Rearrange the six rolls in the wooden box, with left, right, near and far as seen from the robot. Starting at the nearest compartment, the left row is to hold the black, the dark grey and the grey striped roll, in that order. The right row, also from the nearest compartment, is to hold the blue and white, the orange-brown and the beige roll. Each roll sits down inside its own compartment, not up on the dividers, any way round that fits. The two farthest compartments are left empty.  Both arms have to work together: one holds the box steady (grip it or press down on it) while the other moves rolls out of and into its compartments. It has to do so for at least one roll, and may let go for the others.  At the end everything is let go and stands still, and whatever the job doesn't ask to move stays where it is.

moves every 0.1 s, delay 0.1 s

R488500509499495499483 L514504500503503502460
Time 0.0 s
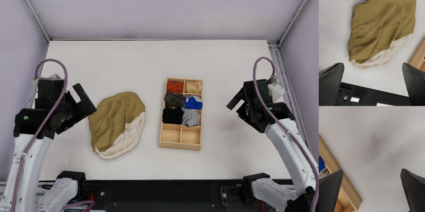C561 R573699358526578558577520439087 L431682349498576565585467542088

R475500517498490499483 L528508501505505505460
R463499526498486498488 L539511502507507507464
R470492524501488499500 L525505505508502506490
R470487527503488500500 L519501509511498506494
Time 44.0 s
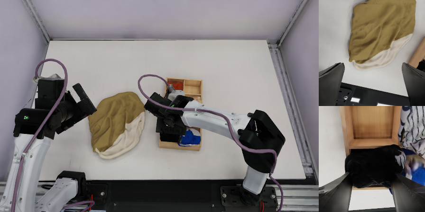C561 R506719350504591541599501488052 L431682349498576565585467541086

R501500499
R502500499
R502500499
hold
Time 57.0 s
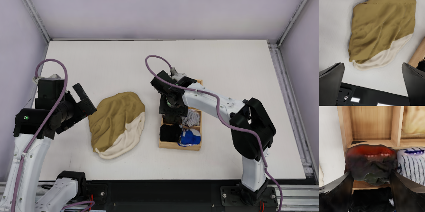C561 R509719369504591542599502487051 L431682349498576565585467541086

hold
hold
hold
hold
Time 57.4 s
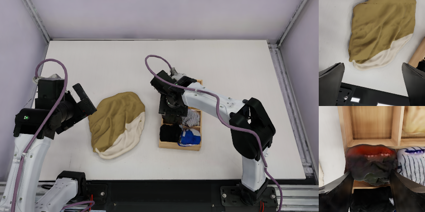C561 R509720369504591541599502488051 L431682349498576565585467541086

hold
hold
R501500500500500500520
R501500500500500500520
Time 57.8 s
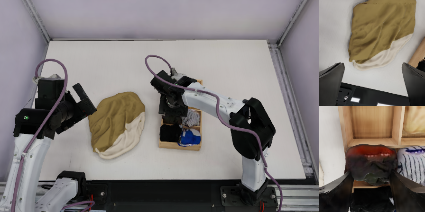C561 R509720369503591541599502488051 L431682349498576565585467541086

R501500500500500500519
hold
hold
hold
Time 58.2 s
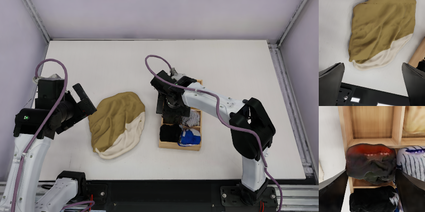C561 R509720369503591541599502488070 L431682349498576565585467541086

hold
R501483499504500503500
R501466499507500506500
R504456498510494507500
R507449498513489508500
R510461496511481505500
R511477496510476501500
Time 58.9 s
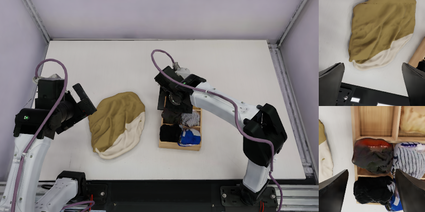C561 R509706368493587550599511495070 L431682349498576565585467541086

R511491499508473498500
R510497500507471497500
R508495501508469498500
R506493501509468499500
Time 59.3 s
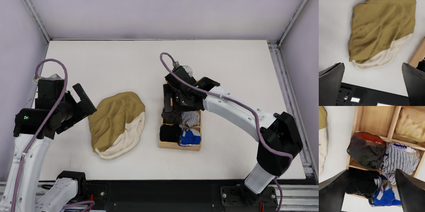C561 R513705366485585550598509515070 L431682349498576565585467541086

R506492501510468499500
R505493501510468499500
R505495501509468498500
R506496500509468498500
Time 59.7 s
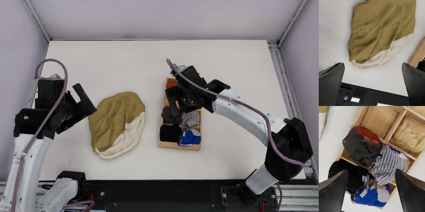C561 R516704366473583548591506541070 L431682349498576565585467541086

R506497500509467498500
R506497499509467499500
R506496499510467499500
R505496498510467499500
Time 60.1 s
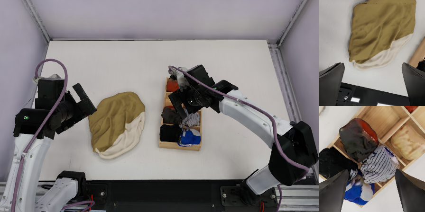C561 R520704365462582542574500567070 L431682349498576565585467541086

R505497497510467499500
R505498497509467499500
R506500496508467499500
R507502495507467499500
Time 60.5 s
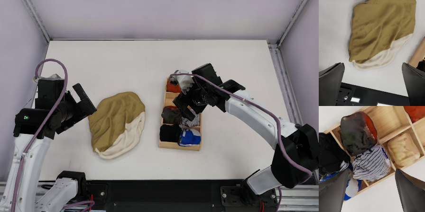C561 R523704365454581537557495582070 L431682349498576565585467541086

R508505492506466498500
R508507490505466498500
R505513490502472498500
R501516491499478498500
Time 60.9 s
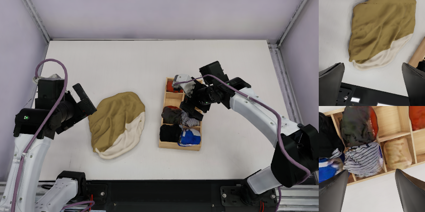C561 R526704365447580528532489594070 L431682349498576565585467541086

R499519493497485498500
R498518494496489499500
R499514495497491500500
R499512496497492500500
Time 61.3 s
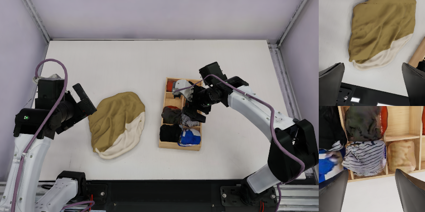C561 R527709364447583519519490598070 L431682349498576565585467541086

R499512496497493500500
R498513496496494500500
R498509497497495501500
R498505497498496502500
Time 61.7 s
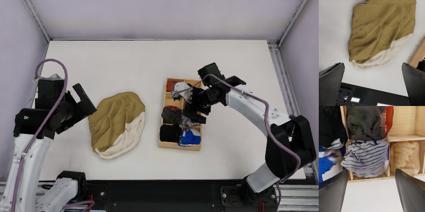C561 R528712364448584515515492598070 L431682349498576565585467541086

R498502497499497502500
R497501497499497502500
R497501497499497502500
R497501497499497502500
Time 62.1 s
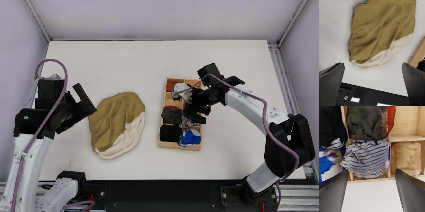C561 R528712364448584514514492599070 L431682349498576565585467541086

R498501498499498502500
R499501498
R500501498
R500502499
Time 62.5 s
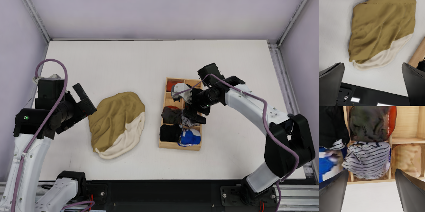C561 R527712364446583513512493599070 L431682349498576565585467541086

R500502499
R501502499
R501502499
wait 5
R500507500498500499500
R500511501496500498500
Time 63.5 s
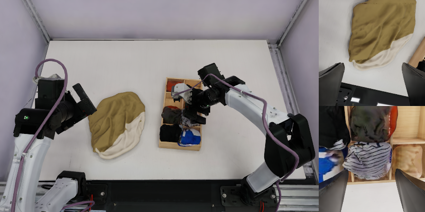C561 R527713363446583512512493599070 L431682349498576565585467541086

R500514501495500497500
R500512502496500497500
R499507503497500498500
R498503505499500498500
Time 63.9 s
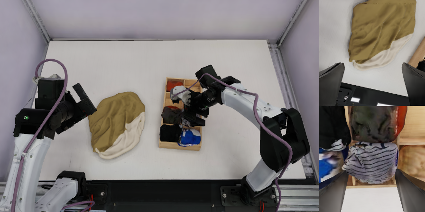C561 R527718363449586507512499599070 L431682349498576565585467541086

R498502506499500498500
R497501507499500498500
R497498507
R497495507
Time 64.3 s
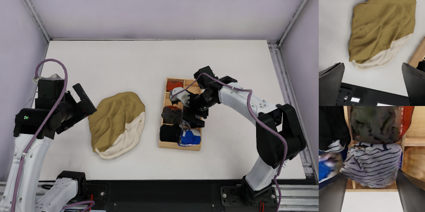C561 R527722362451587503512504599070 L431682349498576565585467541086

R497492507
R497492507
R497492507503500500500
R498493506
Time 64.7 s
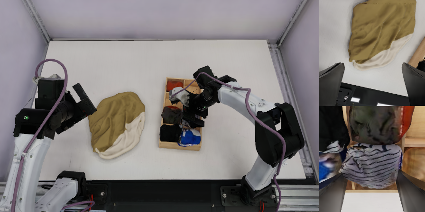C561 R527721363451587503512504599070 L431682349498576565585467541086

R499495505
R500497504
R500499502
hold
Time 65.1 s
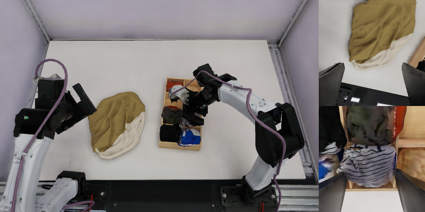C561 R527720364451587505512502599070 L431682349498576565585467541086

hold
hold
hold
R500500500500500500460
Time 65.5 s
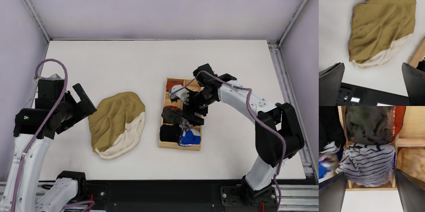C561 R527720364451587505513501599070 L431682349498576565585467541086

R500500500500499500460
R500500500500500500460
R499500500500500500460
R500500500500500500460
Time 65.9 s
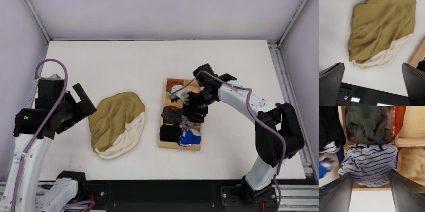C561 R527720364451587505513501599051 L431682349498576565585467541086

R500500500500499500460
R501483498505500503490
R502466496509500506490
R504450494513500509490
R505441491516500510490
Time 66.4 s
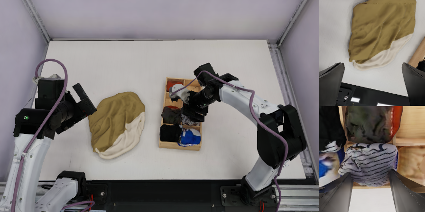C561 R527713364449585510513496599051 L431682349498576565585467541086

R504442492516499511490
R503447494514499510490
R493467506507499507490
R482480519502499504490
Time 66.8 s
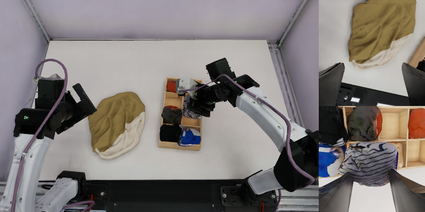C561 R528696363441577524514480597051 L431682349498576565585467541086

R472487531499499503490
R477495524498499502490
R476501520496499501490
R475502520495499500490
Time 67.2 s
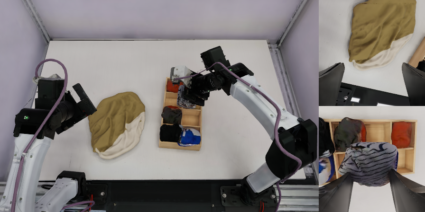C561 R522694372441577524513480597051 L431682349498576565585467541086

R471500528496500500490
R475502525496500500490
R484512514494501499490
R491515506494501498490
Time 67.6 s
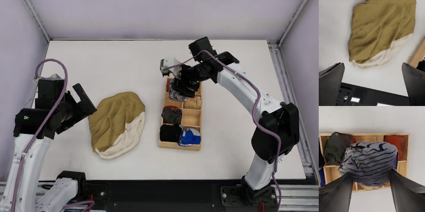C561 R514695382441578521512483598051 L431682349498576565585467541086

R493517503494501498490
R494517502495501498490
R494513502496501498490
R495510502497501498490
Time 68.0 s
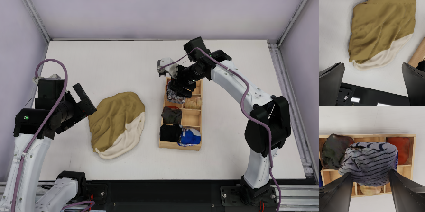C561 R513700383443580517512488599051 L431682349498576565585467541086

R494507503
R495507502498501499490
R495508502
R495508503497501499490
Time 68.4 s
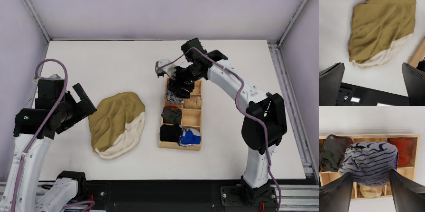C561 R513703383444582515512490599051 L431682349498576565585467541086

R495505502
R495502501
R497500499
R497499498
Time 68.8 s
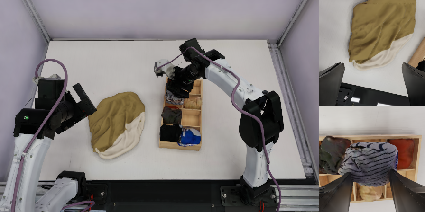C561 R512705384445582514512491599051 L431682349498576565585467541086

R497499499
R497499499
hold
hold
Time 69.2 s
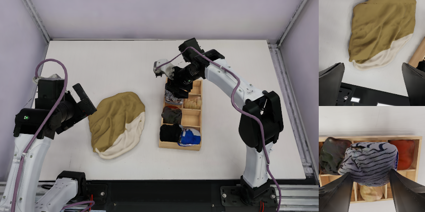C561 R511705384445582514512492599051 L431682349498576565585467541086

hold
hold
hold
hold
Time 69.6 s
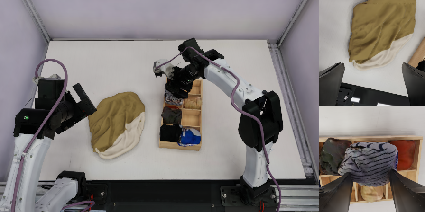C561 R511705384445583514513492599051 L431682349498576565585467541086

hold
R499512501498500499490
R498521501496500497490
R497528502495500496490
R497522502496500497490
R497515502498499498490
R497509503499499499490
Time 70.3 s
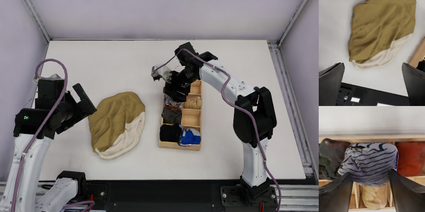C561 R511713384449586508512498599051 L431682349498576565585467541086

R497508503
R497510502499499499490
R498511501498500499490
R498510501
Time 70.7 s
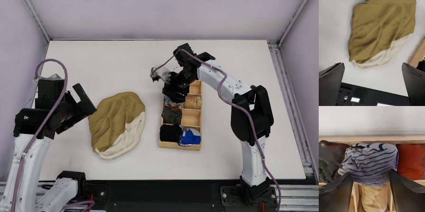C561 R510716384450586506512500599051 L431682349498576565585467541086

R498509502499500499490
R498508502499500499490
R497506502
R498504501
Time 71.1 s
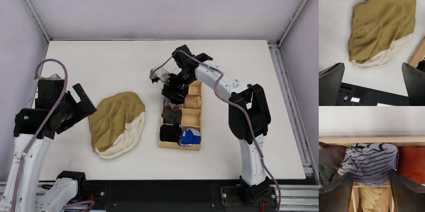C561 R510719385451587505512501599051 L431682349498576565585467541086

hold
hold
hold
R499499501501499500519
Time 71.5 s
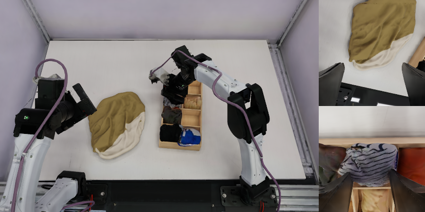C561 R510720384451587505512502599051 L431682349498576565585467541086

R499499501501499500519
R499499501501499500518
hold
hold
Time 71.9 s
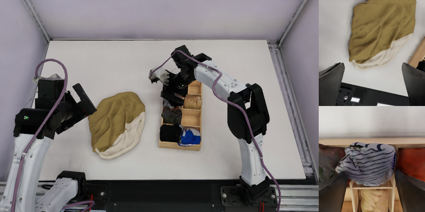C561 R510719385451587505512501599069 L431682349498576565585467541086

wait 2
R501484500504500503500
R501468500507500505500
R503453507510500507483
R504440513512500508483
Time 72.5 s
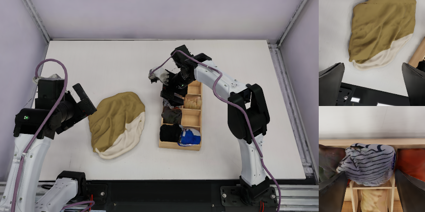C561 R509718385451587506512500599067 L431682349498576565585467541086

R506451526510500507488
R508468537507500505500
R512487538503500502500
R512507527
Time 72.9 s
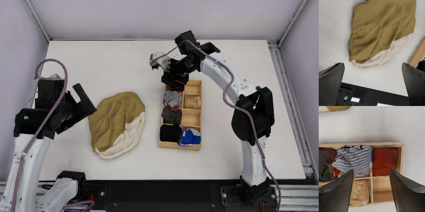C561 R508702394444581519513486598053 L431682349498576565585467541086

R510524511492499498500
R507526500491498498500
R505521500492499499500
R504517500494499499500
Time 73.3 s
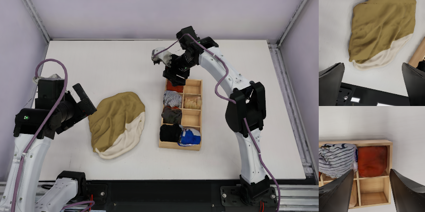C561 R510708400447583516512489599053 L431682349498576565585467541086

R504514501495499500500
R505513500495500500500
R505511500495500500500
R505511501495500500500
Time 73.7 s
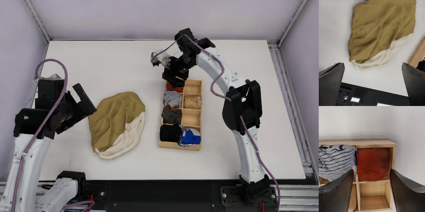C561 R510711401448585513511491599053 L431682349498576565585467541086

R505511501495500500500
R506511500496500500500
R506508499496500501500
R506505499497500501500
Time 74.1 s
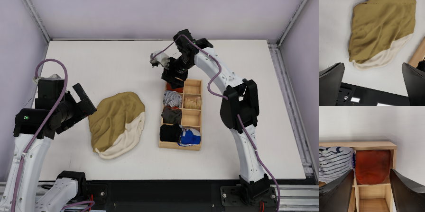C561 R510714402449585512511493599053 L431682349498576565585467541086

R506504499497501501500
R506504499497501501500
R506504498497501501500
R506504498497501501500
R506504498497500501500
R504504497497500501500
R502505496
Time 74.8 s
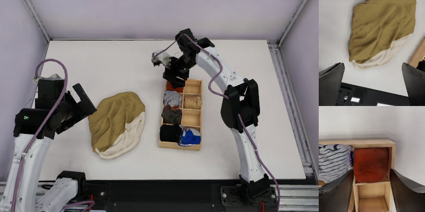C561 R511714403448585512512494599053 L431682349498576565585467541086

R499505496
R499505496
R500504497
R500503497
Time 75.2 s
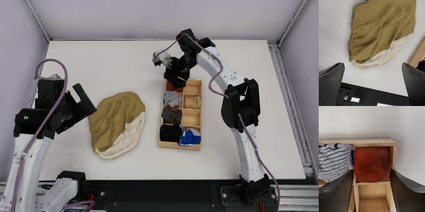C561 R511715402448585510512495599053 L431682349498576565585467541086

hold
hold
hold
R500498501
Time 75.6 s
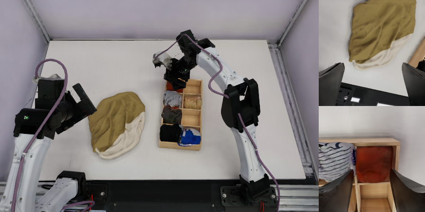C561 R512716401448585509512496599053 L431682349498576565585467541086

R500498501
R500498501
R500498501
R500498501
R499498501
R500498501
R500505502499500499500
R501511502498500499500
R500515502497500498500
R500515503497500498500
R500512504
R500507506
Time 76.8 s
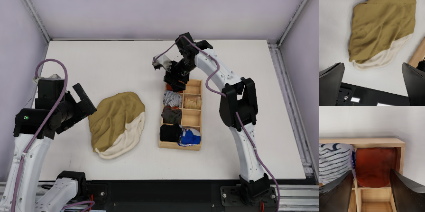C561 R512721401450586506512500599053 L431682349498576565585467541086

R500506506499500499500
R499509506
R499512506498500498500
R501511504
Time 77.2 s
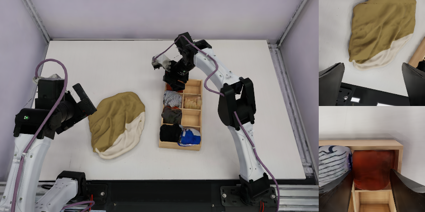C561 R511721402450586506511500599053 L431682349498576565585467541086

R501507503
R502502502
R502501501
R502501502
